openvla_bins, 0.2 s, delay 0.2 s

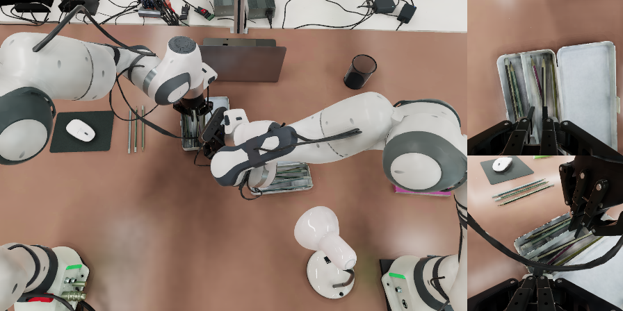R -100 -45 1030, -61 0 79, 45 -82 35, 1. L -135 -136 1061, -2 40 92, 100 3 1, 14. Camera 965, 1 -39 -92

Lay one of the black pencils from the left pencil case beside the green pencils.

128 128 128 128 128 128 1 128 128 130 128 128 128 42
